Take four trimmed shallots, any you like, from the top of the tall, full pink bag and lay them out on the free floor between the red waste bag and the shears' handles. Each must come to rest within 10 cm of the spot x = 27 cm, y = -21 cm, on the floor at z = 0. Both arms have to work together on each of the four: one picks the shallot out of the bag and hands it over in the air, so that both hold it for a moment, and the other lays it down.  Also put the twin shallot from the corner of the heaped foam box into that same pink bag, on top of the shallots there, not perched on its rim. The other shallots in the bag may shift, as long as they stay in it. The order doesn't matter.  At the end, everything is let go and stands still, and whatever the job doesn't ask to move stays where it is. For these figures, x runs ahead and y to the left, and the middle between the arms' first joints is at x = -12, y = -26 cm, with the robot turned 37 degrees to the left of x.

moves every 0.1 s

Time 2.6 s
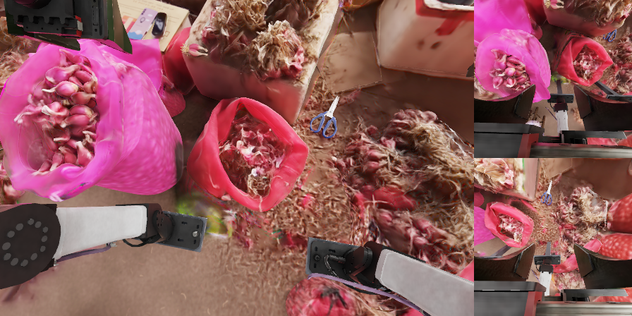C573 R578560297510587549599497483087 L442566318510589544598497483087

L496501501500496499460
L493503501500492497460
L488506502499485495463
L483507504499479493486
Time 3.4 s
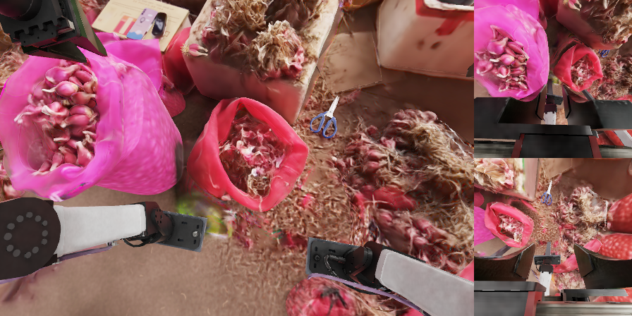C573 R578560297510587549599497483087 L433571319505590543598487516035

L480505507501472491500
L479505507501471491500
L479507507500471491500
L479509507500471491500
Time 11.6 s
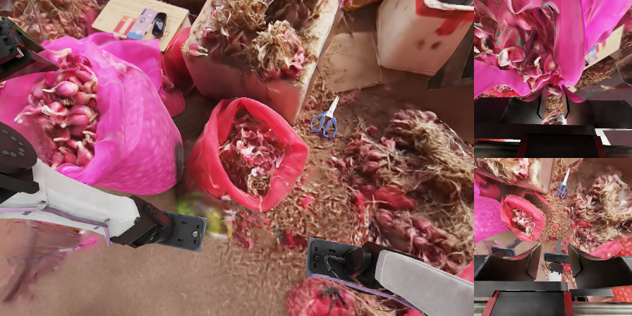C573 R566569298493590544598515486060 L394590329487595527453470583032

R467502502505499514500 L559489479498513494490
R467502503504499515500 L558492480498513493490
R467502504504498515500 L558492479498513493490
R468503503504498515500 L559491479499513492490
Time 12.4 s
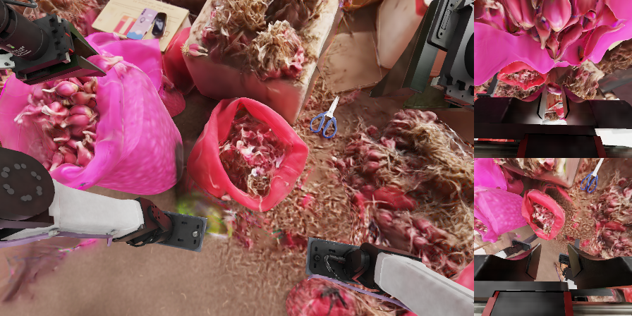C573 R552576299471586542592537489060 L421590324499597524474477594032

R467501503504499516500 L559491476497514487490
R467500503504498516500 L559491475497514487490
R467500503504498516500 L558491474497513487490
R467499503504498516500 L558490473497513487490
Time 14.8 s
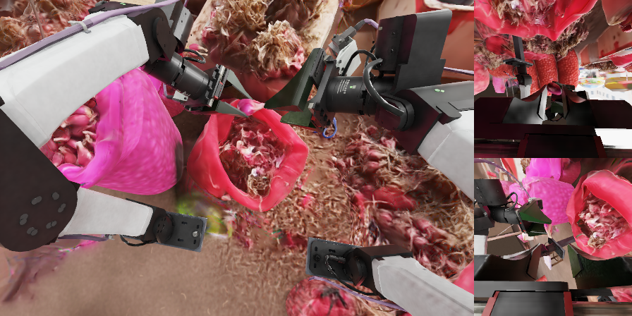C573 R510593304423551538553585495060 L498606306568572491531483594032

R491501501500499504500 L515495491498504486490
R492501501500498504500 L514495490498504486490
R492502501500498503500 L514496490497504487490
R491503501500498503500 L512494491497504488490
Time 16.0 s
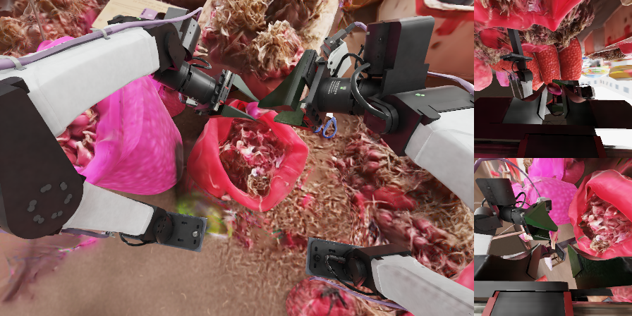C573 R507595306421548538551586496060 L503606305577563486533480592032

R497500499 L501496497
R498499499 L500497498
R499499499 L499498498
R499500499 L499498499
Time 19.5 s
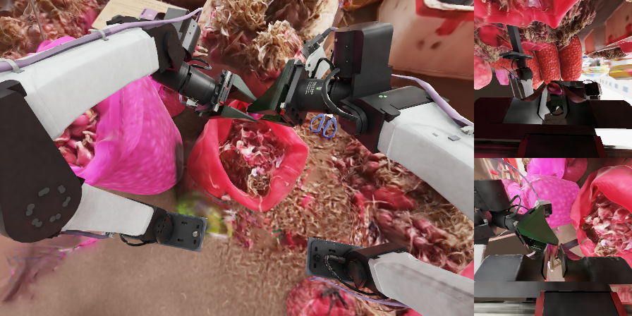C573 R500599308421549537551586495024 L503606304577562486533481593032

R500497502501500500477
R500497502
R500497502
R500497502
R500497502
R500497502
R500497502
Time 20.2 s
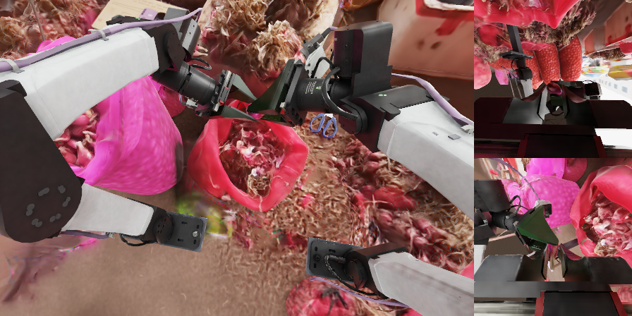C573 R500599308421549536551586495024 L503606304577562486532481593032

R500497502
R500497502
R500497502
R500497502
R499497501
R499497501
R500498501
R500498501
R500498501
R499498501
R500498501
R500498501
R500498501
R499498501
R499498501
R500498501
R500498501 L500501500500501499516
R500498501 L500501500500501499516
R499498501 L500501500500501500514
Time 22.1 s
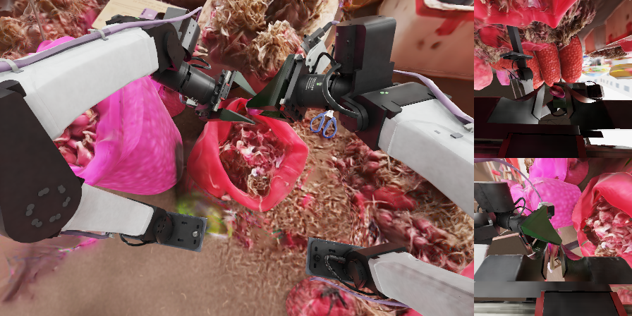C573 R499597309421547538550586497024 L503605304577562486533479592046

R501505496
R501505495
R501505495
R500505495
R507502492 L497497501499498503500
R513498489 L494493501500497506500
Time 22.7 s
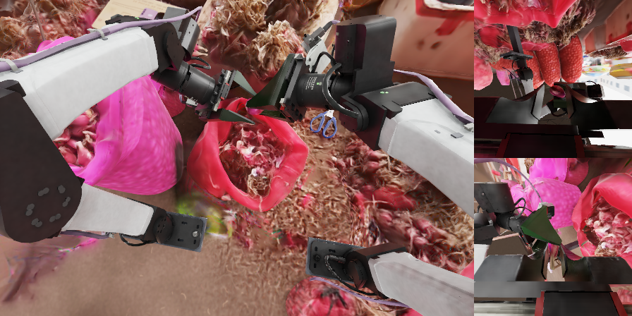C573 R499596310421547538550586497024 L503605304577562486533480592046

R523495485 L489487503501495510500
R533493481497500497490 L484483504502493513500
R541500481495501494490 L477480503502492516494
R544507482494501492490 L471479501501491517493
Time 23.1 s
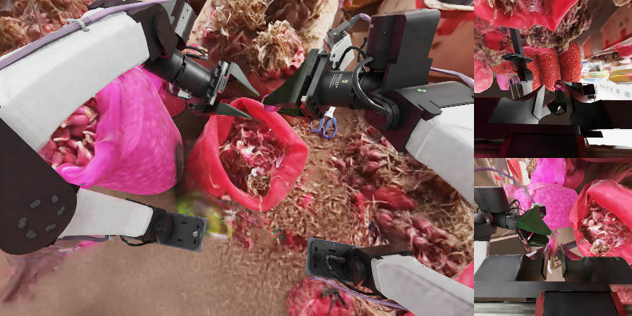C573 R510593309423548543551586497024 L500601305571569490533480592043

R544514483492500490490 L466482503501489518495
R542517482491499490490 L463485503502489518500
R541517481491499490490 L461487502502489517500
R541519481490499490490 L460488502502490516500
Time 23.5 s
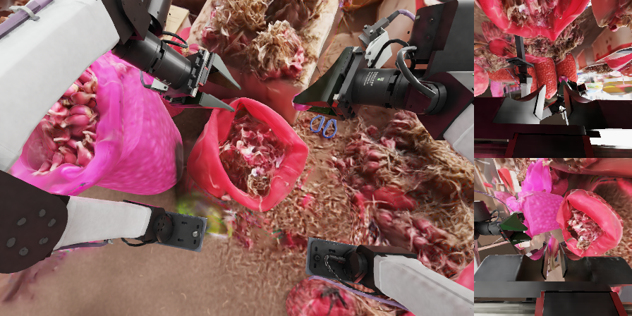C573 R524595310431555546559580493024 L490596307561579497528483595040

R541522481489499490490 L460488503503490516500
R542524482488499490490 L460488502503491516500
R541529482487500489490 L460488501504492516500
R539532481486500489490 L460487501505493516500
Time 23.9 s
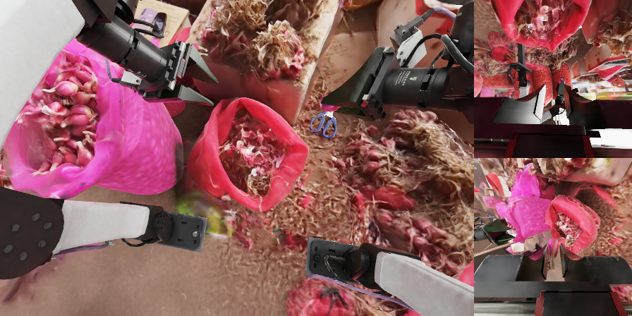C573 R539598310439563548567573488024 L479593309551586503521484596040

R534536481487501489490 L459488501505493516500
R531540482487501489490 L459487501505493516500
R527546482487502488490 L459488500505492516500
R525551481486502488490 L459489500505492516500
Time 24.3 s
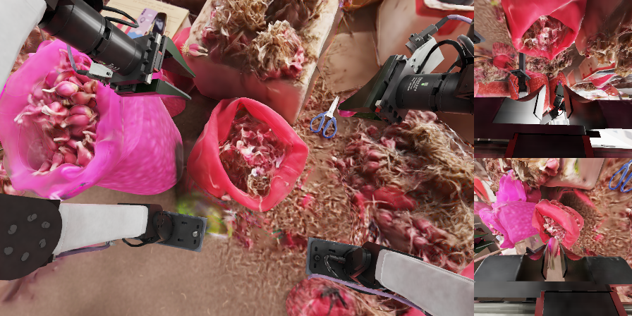C573 R548604311448571548574565484024 L470590310540591508517484597040

R524556481486503488490 L458491500504492515500
R525558482486504488490 L457492501504492514500
R526558484488504487490 L457494502504492513500
R527557485489504487490 L458496502505493513500
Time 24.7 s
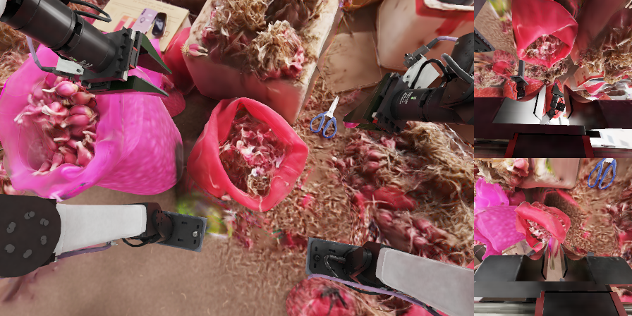C573 R555617310460579545580555475024 L459588311530594513511483598040

R527556485489504487490 L458496502505493512500
R527556485489505487490 L458496502505493512500
R523556485489505487490 L458495503506492512500
R520557484489505487490 L458495503506492512500
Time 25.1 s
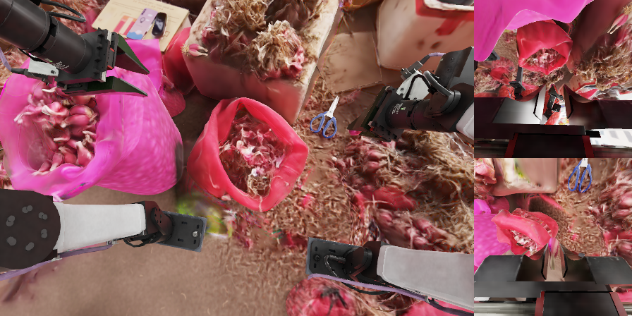C573 R564632311475586544585541468024 L446589312521596516505482598040

R514558483489505487490 L458495504506492512500
R509560483489505487490 L457494506506492513500
R504560483490505488490 L457494507506492513500
R501560484490506488490 L456495508506493513500
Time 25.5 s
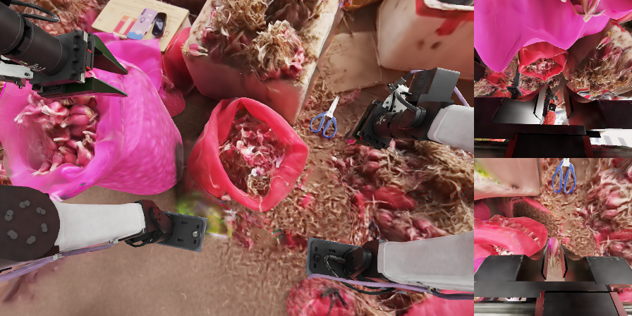C573 R567647310488590541588529463024 L436588312513597519498481598040

R502559484491507488490 L455497509505492512500
R503558485491507487490 L454499511505492511500
R503557484491508487490 L453501513503493510500
R503556483491508486490 L453503514502493509500
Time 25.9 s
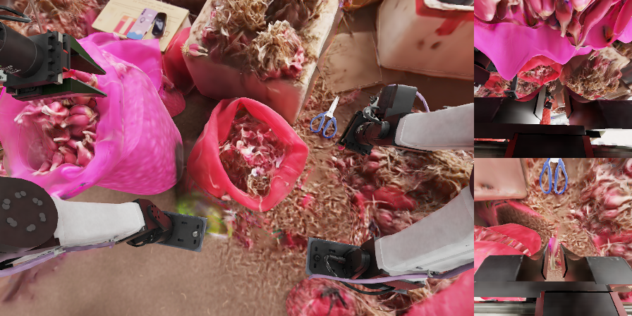C573 R567663311500592538589518458024 L425587312507598521492480598040

R504556482491508486490 L453503514501493508500
R505556480491508487490 L454503512501493508500
R506555479491507488490 L453502511500493508500
R506553481492506490490 L453503511500493508500
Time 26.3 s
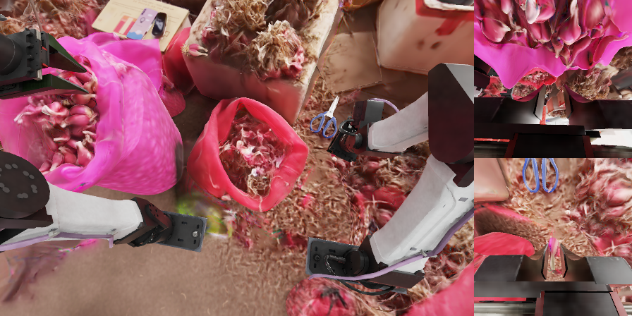C573 R566677310510593534588508453024 L415588314504598520487481597040

R506551485494505492490 L453504511499493508500
R505547488496503494490 L456504508499493507500
R504536487496502496490 L465503505499494507500
R503531485495501497490 L470503503499495506500
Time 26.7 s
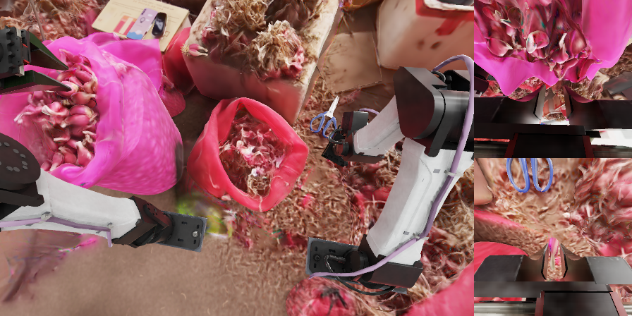C573 R567691309515593533587504450024 L405589317501598519481481596040

R502528485495501497490 L474502502498496506500
R502529483494501497490 L475503503498496506500
R501528478492501498490 L477504501498496505500
R500523476491501498490 L481504499498496504500
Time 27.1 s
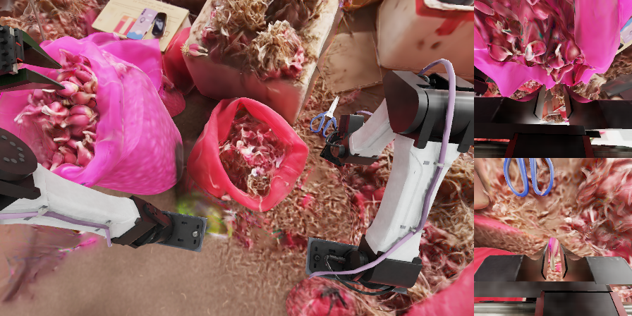C573 R568697312516592536586504450024 L400589318499598519480481596040

R500520476491501498490 L481502499498496504500
R500520476491501498490 L481502499498496505500
R500522474491500498490 L482503499498496505500
R500523472490500498490 L482504498497496504500
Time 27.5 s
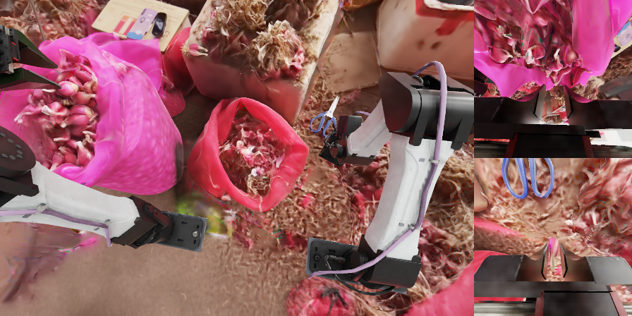C573 R568699313516592537586505450024 L399589318498598519479481596040

R499522472490500498490 L482503499497496504500
R500519473491500498490 L483503499497497504500
R500515473491500498490 L486503497497497504500
R500513472491500498490 L488503496498497504500
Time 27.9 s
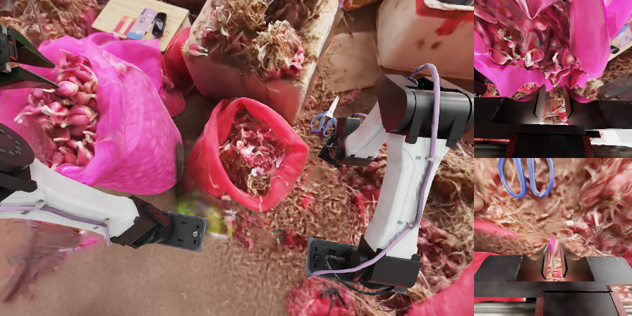C573 R568701313516591537586505450024 L397589319497598518478481596040

R499513472490500498490 L488503496498497504500
R499513471490500498490 L488503497498497504500
R499513470490500498490 L488503497498497504500
R499512472490500499490 L490503498498498503500
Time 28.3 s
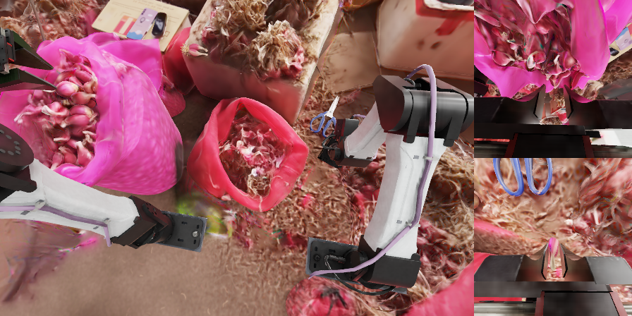C573 R568703311518592535586503449024 L395589318495598517477482596040

R500509477492500499490 L492502500
R499505482493500500490 L495502501
R499503486495500500490 L497500502
R499502492497500500490 L498499502
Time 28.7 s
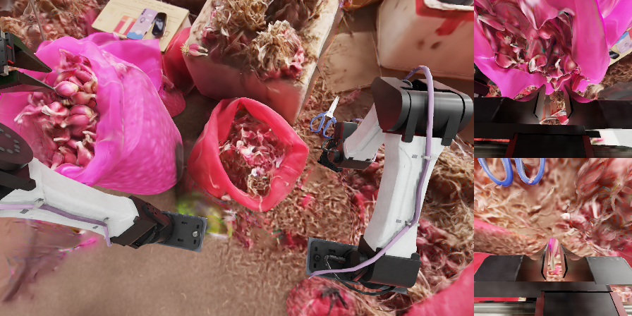C573 R568704307518593531586500449024 L394590317494599515476484596040

R499501495 L499498502
L499499502
hold
hold
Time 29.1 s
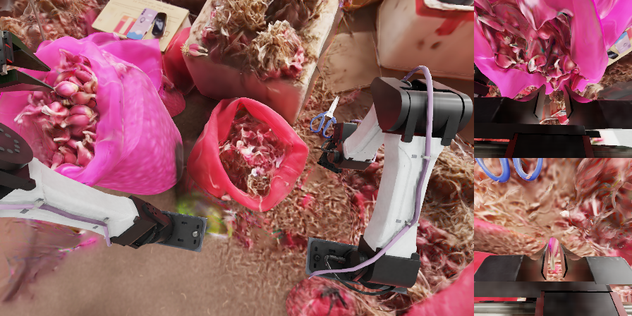C573 R568704306518594530586499449024 L394590317494599516476483596040

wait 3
R500503501 L500506502
R500505501 L500512503
R500509501 L500520503
R501509505 L501524502
R501507509 L501519503
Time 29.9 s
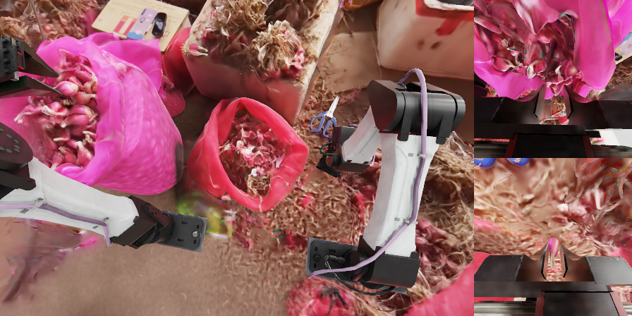C573 R567708302518595526586497449024 L394596318495599514476485596040

R502505514504500500490 L500514503
R502504515504500500490 L500511503
R502504515504500500490 L502511502
R502504515505500500490 L502509501
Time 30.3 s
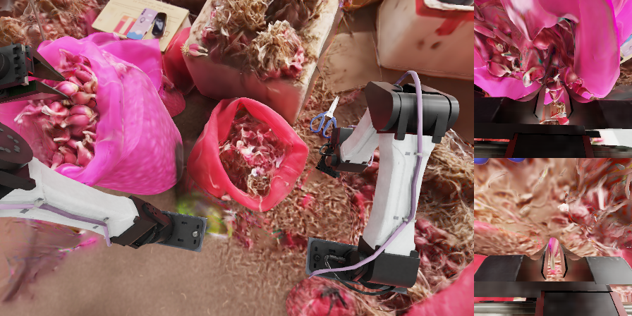C573 R567710302518595525586497449024 L393600319495599514476485596040

R502502514505500500490 L503506501
R502502515505500500490 L503506500
R502503516505500500490 L503507500
R502503518506500500490 L504507499
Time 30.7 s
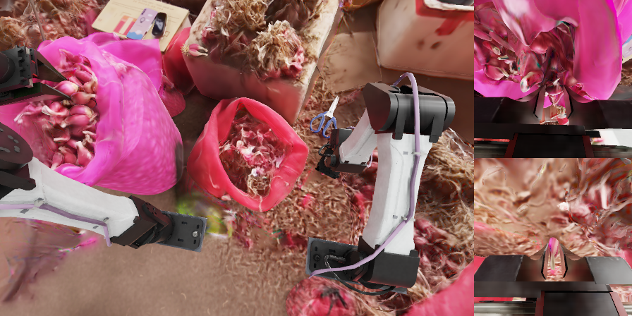C573 R567712301518595524586497449024 L392602319494599515476484596040

R502501517506500500490 L505504499
R502500517506500500490 L505502498
R502500517506500500490 L505500498
R502500517506500500490 L506500497
R502500517506500500490 L506500497
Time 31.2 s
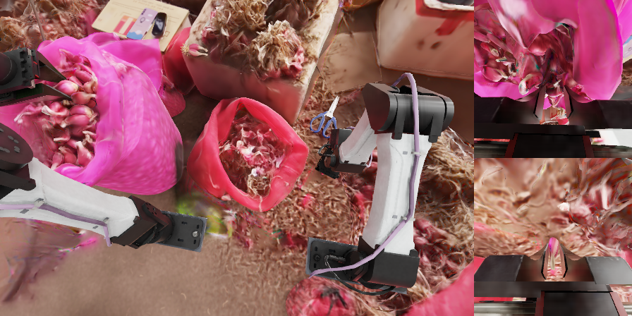C573 R567712302518595524586497449024 L392603320494599515476484596040

R502500517506500500490 L506500497
R502500516506500500490 L504500498501500500493
R502499517506500500490 L504500498500500499493
R502499516506500500490 L503499498500500499495
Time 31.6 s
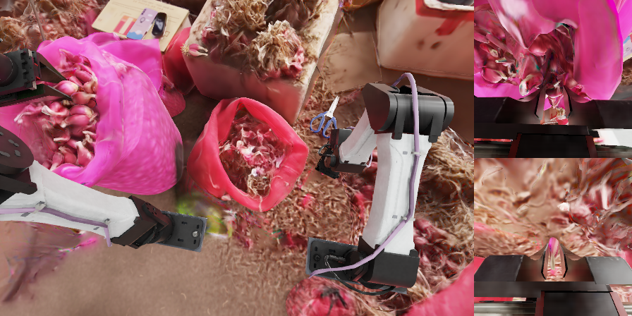C573 R567712302518595524586497449024 L392603319493598517476482595038

R502500516506500500490 L503499499
R502500516506500500490 L503499498
R502499516506500500520 L503499499500500499490
R502499516506500500520 L503499498
R502499516506500500518 L503499498
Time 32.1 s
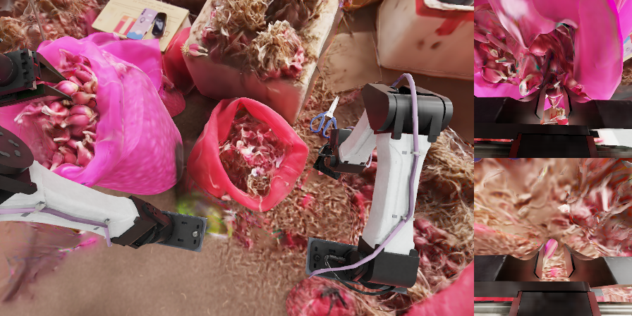C573 R567712302518595525586497449042 L392603319493598517476482595037

R502498514504500500500 L502499498
R501498511503500500500 L502500499
R500499506 L501499499
L501499499
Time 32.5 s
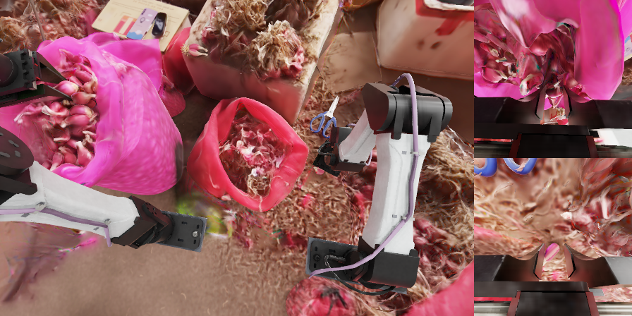C573 R568712306518594529586499449043 L392603319493598517476482595037

hold
L501500499
hold
hold
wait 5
